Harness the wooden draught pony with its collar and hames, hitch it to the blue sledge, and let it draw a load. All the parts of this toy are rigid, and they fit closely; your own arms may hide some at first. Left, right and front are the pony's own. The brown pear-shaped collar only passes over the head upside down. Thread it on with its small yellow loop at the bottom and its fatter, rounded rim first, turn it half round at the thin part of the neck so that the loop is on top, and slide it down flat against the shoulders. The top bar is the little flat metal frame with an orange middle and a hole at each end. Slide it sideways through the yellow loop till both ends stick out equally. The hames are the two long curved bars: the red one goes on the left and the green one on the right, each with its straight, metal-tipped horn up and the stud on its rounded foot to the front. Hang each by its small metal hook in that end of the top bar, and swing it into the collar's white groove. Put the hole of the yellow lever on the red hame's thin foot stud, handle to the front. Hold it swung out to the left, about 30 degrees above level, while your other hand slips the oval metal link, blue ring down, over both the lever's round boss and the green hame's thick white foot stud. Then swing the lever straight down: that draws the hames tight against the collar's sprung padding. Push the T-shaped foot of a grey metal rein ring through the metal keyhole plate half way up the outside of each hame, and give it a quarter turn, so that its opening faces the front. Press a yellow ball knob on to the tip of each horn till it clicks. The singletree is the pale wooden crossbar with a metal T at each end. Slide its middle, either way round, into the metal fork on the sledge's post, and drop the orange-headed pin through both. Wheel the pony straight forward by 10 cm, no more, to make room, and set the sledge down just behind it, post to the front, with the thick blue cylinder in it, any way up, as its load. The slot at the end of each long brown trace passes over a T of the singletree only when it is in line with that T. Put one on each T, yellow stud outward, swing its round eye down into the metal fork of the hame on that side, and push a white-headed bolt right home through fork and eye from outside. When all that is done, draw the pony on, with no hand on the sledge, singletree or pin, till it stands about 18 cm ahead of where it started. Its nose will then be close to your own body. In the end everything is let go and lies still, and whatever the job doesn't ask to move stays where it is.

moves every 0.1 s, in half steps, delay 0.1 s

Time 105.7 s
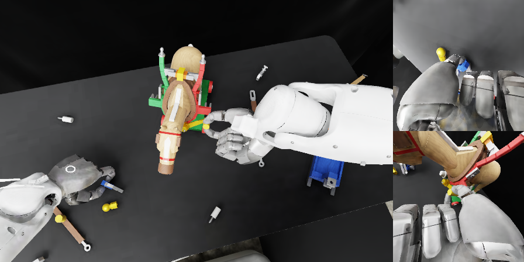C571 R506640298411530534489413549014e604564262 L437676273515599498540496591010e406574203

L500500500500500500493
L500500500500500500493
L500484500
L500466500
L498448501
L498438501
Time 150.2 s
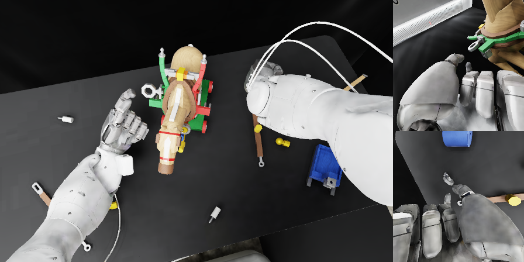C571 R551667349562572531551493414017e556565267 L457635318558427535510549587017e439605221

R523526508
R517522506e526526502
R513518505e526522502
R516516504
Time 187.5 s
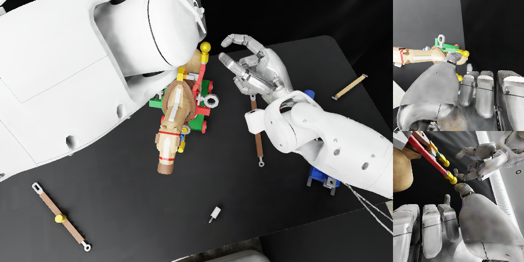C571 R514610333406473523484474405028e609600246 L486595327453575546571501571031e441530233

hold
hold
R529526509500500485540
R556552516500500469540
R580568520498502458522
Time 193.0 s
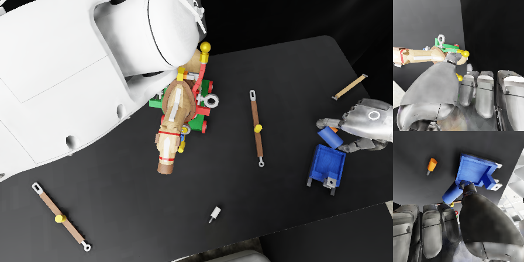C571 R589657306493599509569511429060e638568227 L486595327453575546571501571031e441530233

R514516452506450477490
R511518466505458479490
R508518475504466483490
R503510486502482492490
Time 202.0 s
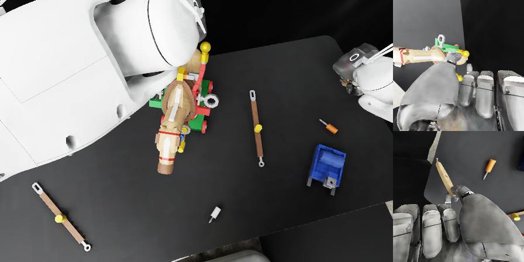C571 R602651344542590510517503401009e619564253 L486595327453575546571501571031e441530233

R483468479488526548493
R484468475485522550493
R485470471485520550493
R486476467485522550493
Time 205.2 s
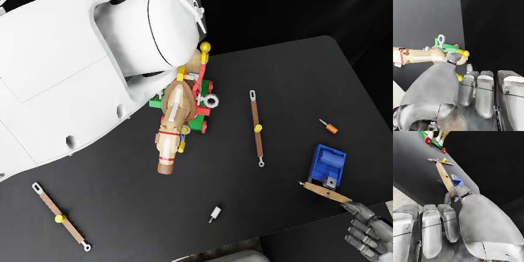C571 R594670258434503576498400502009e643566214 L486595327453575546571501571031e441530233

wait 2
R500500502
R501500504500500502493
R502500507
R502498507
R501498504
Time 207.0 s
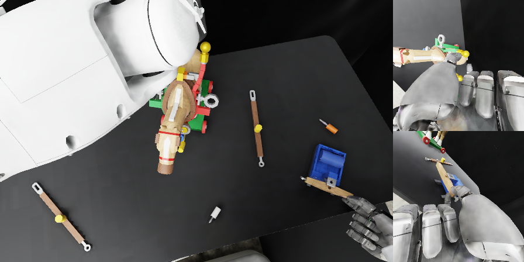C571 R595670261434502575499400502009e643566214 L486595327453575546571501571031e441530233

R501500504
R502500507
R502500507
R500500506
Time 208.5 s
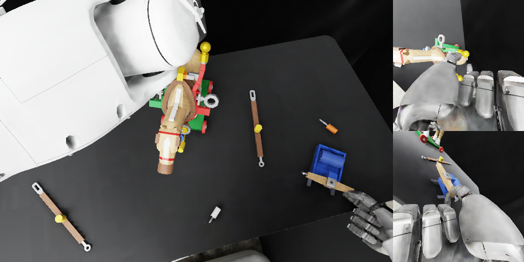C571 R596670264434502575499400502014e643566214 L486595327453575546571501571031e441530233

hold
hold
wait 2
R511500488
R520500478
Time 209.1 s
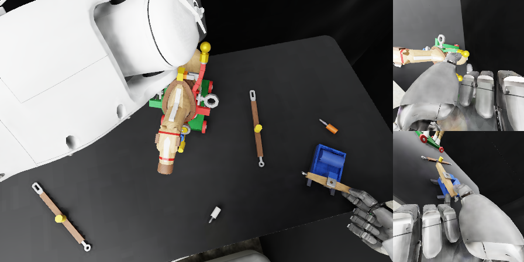C571 R597670264434502575500400502021e643566213 L486595327453575546571501571031e441530233

R531500467
R539498460
R525500475
R506500493
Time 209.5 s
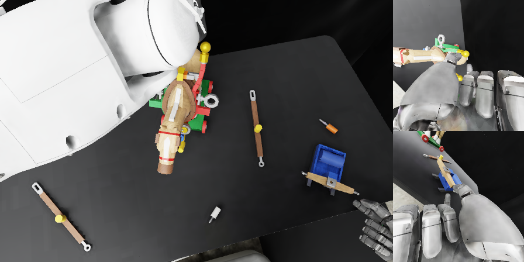C571 R603670257434502575499400502021e644564210 L486595327453575546571501571031e441530233

hold
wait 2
R510484502
R519466505
R526464521504494499500
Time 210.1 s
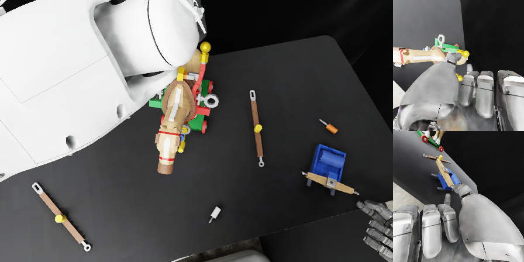C571 R604668257434502575500400502021e644562208 L486595327453575546571501571031e441530233

R527468534507488498500
R514496574515474489505
R505520611523458481505
R495518618521452474500
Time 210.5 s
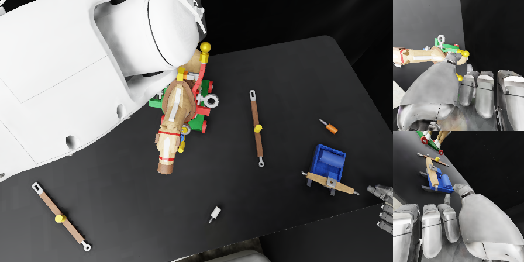C571 R610665270423501564493400493024e644562208 L486595327453575546571501571031e441530233

R496512613514454468500
R497508600507458465500
R494506589503460462500
R493506577500462459500
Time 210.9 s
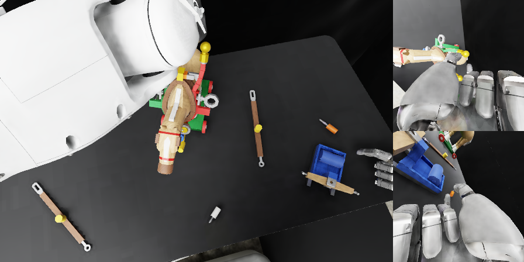C571 R612668293408518535474406479025e640568223 L486595327453575546571501571032e441530233

R489506567497464456500
R489504559495466455500
R487502550493466455500
R485502542491468452500
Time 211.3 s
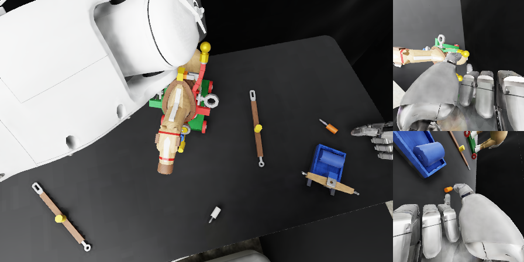C571 R612668308414550508450418472025e635569234 L486595327453575546571501571032e441530233

R484502537493470453500
R484502531493468453500
R483504525493470453500
R481502518494470451500
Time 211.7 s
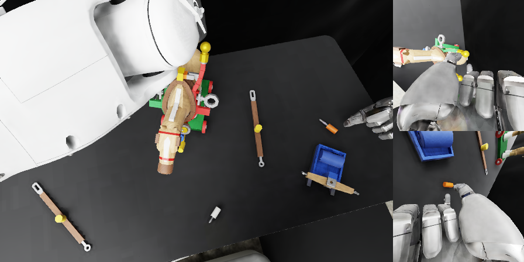C571 R610667315438578486431438462025e627566244 L486595327453575546571501571032e441530233

R480502514494470451500
R483502510496470451500e414442573
R481498512498470452500
R479496511498468452500
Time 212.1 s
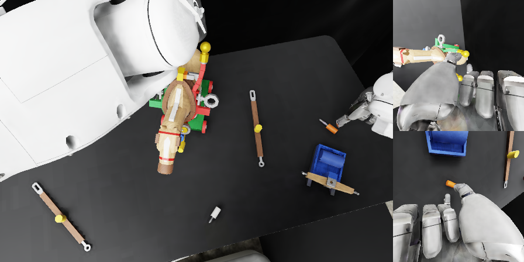C571 R607667318476593472423464448025e613559256 L486595327453575546571501571032e441530233

R485502502498470452500
R491500504501482473500
R493498504500494494500
hold
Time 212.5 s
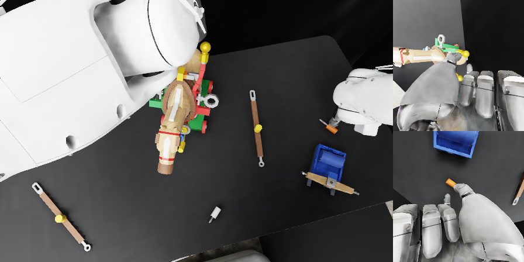C571 R604666319505595469426483435025e594553266 L486595327453575546571501571032e441530233

hold
hold
R500518492
R500536485
R500534485500500500495
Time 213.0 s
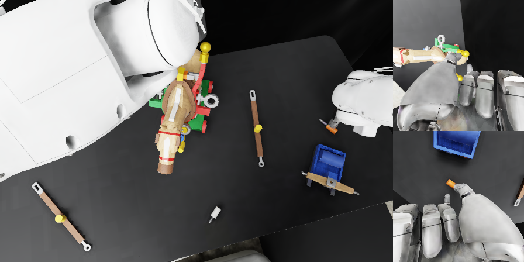C571 R604669318505595469426483436025e593554266 L486595327453575546571501571032e441530233

R501526490502500500495e467510510
R500520494e458504510
R496514499
R498508500
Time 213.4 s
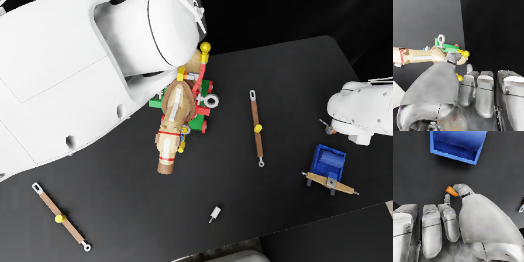C571 R604674316505595470426483435022e588557267 L486595327453575546571501571032e441530233

R500504500
R500504500e467500506
R500504500e459500508
R495502505
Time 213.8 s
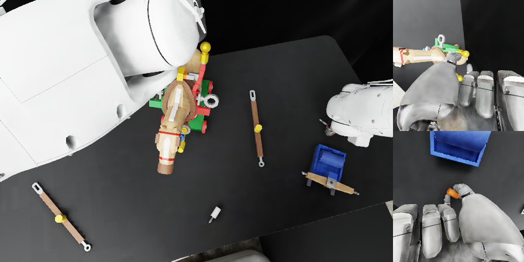C571 R604676316504595469425483436022e585558268 L486595327453575546571501571032e441530233

R498504501
R500502500500500500479
R500502500500500500479e487502503
R500500500500500500491e487500503
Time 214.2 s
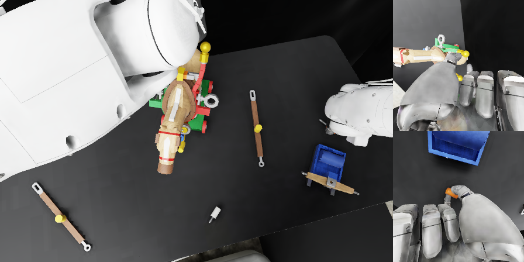C571 R604676316505595470425483436012e583558268 L486595327453575546571501571032e441530233

R498500500500500500491
R500500500500500500491
R502484500
R502466500
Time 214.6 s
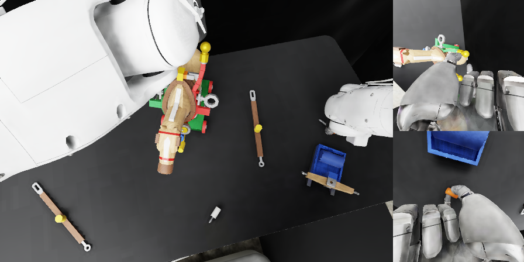C571 R604675316505595470426483435012e581557268 L486595327453575546571501571032e441530233

R500448502
R500436502e472444495
R501460502e472466497
R497490503
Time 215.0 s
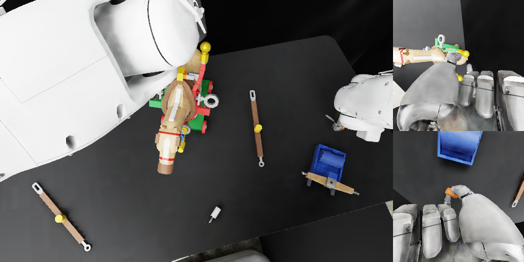C571 R604665316505595469425483436012e580549268 L486595327453575546571501571032e441530233

hold
hold
hold
hold
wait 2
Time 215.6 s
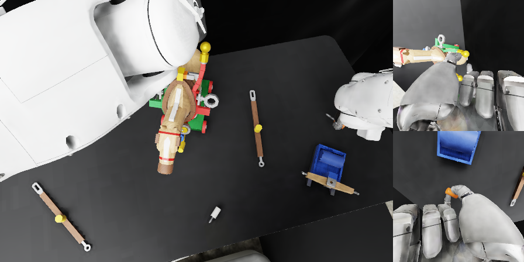C571 R604665316505595470426483435012e579548268 L486595327453575546571501571032e441530233

R489504501499518520491
R477508500498534541491
R478506498499536545491
R477504500499536545491
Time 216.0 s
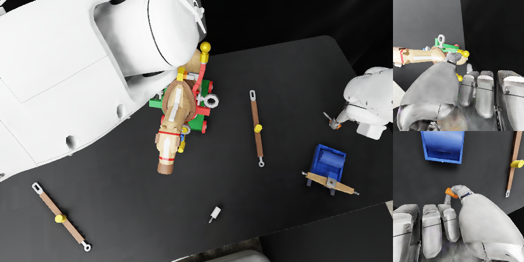C571 R601667316481594470421468448012e586548267 L486595327453575546571501571032e441530233

R478502498499536545491e550512488
R480500497498536547491e549514487
R480494497498536547491
R483492496498534547491
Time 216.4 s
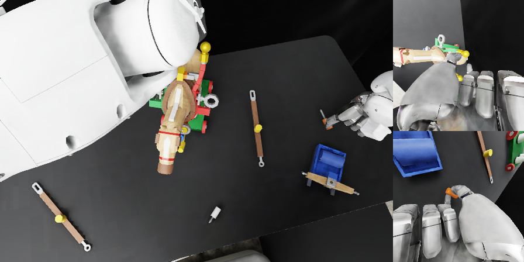C571 R596668314443579480426439470012e598551264 L486595327453575546571501571032e441530233

R483488494498534547491
R485486492498534549491
R487480493498532549491
R490478489498532549491
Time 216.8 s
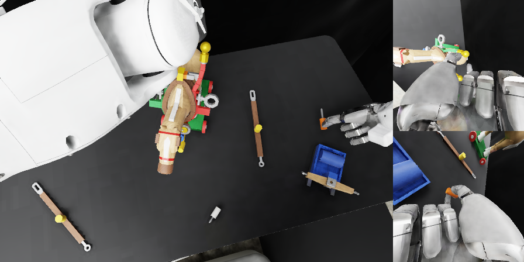C571 R591667312415552498448415487012e610555258 L486595327453575546571501571032e441530233

R490472489498532549491
R493468486498532549491
R495464486500530549491
R498462485500530549491
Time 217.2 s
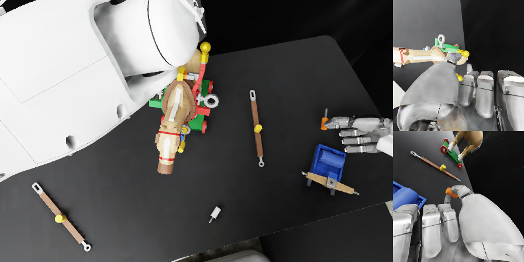C571 R587662308403517519482402497012e621559251 L486595327453575546571501571032e441530233

R500458484500532549491e547520452
R501454482500532549491e543520453
R502456478498530549491
R498458477498530549491
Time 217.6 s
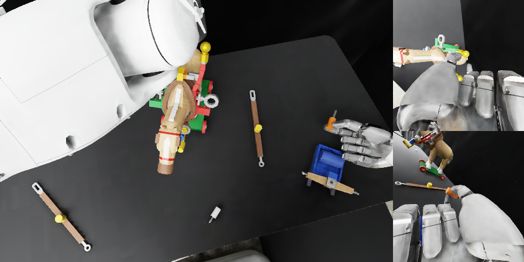C571 R584653304411481542520402497012e629563242 L486595327453575546571501571032e441530233

R496462476496530550491
R496464476496530550491
R496472474494530548491
R495478472492530549491e512526476
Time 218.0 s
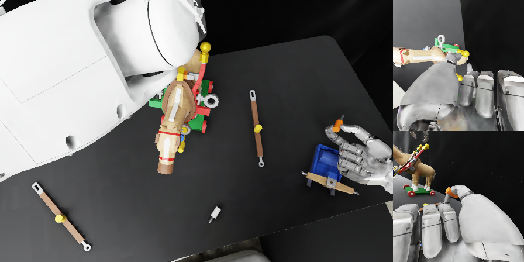C571 R581644299436452561554416491012e633567237 L486595327453575546571501571032e441530233

R493488471488532548491e509530480
R496498468486532546491
R494504467486532546491
R494510467484532546491
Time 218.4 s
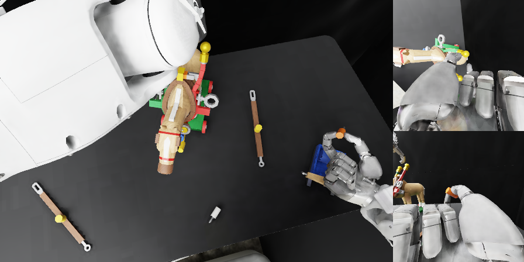C571 R578640294474441576578440480012e634574233 L486595327453575546571501571032e441530233

R501520463483534543491
R507528456481534543491
R510532453479538544491
R509534449476540546491e502570410
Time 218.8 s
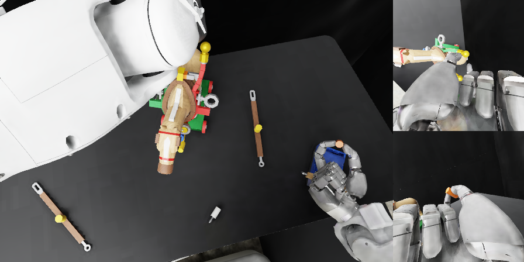C571 R576641289512447584587464465011e635586223 L486595327453575546571501571032e441530233

R513534448476542546491e494570402
R515534448478542546491e486566402
R515532450479540542491
R514524454481538541491
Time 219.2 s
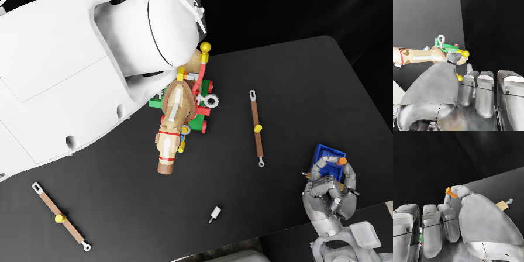C571 R578644281552470580581486443011e634599204 L486595327453575546571501571032e441530233

R514518462485534533491
R512514468489530528491e469534426
R507510481494516515491e480520456
R500506494
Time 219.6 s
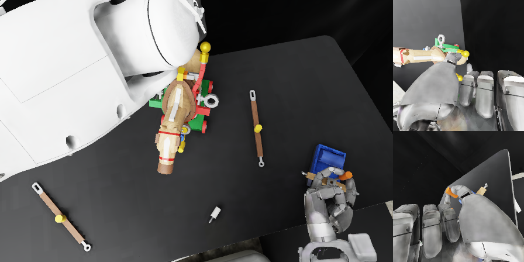C571 R581646275573492568568498426011e628607190 L486595327453575546571501571032e441530233

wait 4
R500502500
R499506498502500500491
R499506498e482514466
R498504500502500499491e477516459
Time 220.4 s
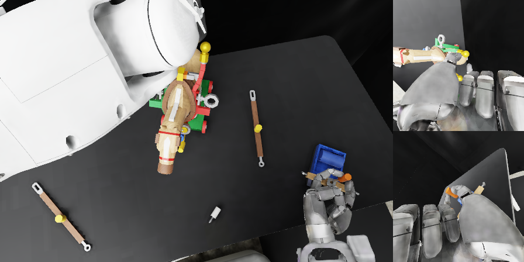C571 R581647274574492567567499426011e627608188 L486595327453575546571501571032e441530233

R499510496
R499508498
R499506498502500499491e477512467
R499504498e471514460
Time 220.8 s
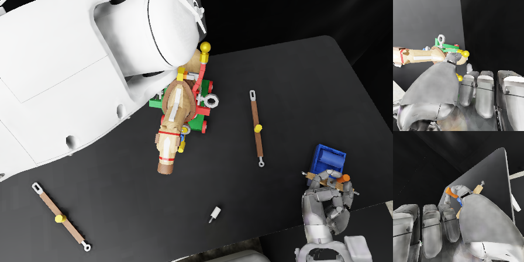C571 R581648274574491567567499426011e624610182 L486595327453575546571501571032e441530233

R499506496
hold
hold
hold
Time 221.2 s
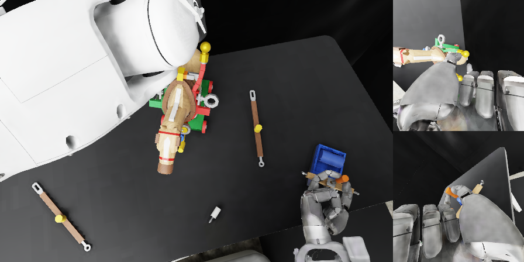C571 R580649274574490567567499426011e620612178 L486595327453575546571501571032e441530233

R500506500
R500512500
R498512500e474510471
R498510500e468512463
R501514496
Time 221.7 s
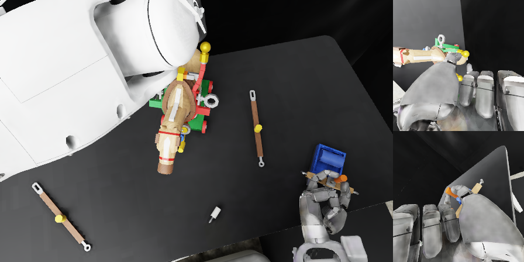C571 R580651274573490567567499426011e618613175 L486595327453575546571501571032e441530233

R500510498
R500508500
R500508500e477506476
R500508500e472508472
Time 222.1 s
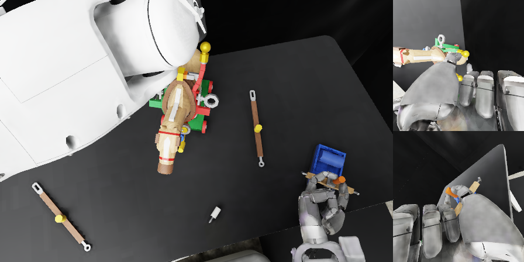C571 R580653274573490567567499426011e615614173 L486595327453575546571501571032e441530233

R499510498
R500508500
R500506500
R500504500e487502486
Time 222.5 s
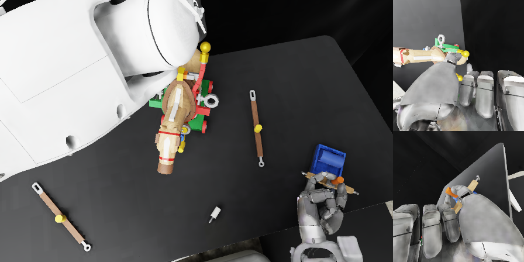C571 R580655274574490567567499426011e612615170 L486595327453575546571501571032e441530233

R500504500e483504485
R499508498
R500508500
R500506500
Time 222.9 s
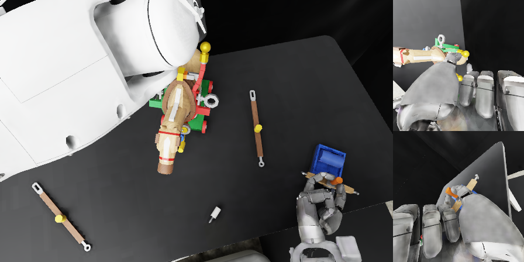C571 R580656274574490567567499426011e609616168 L486595327453575546571501571032e441530233

R500506500
R500506500
hold
Re492500492
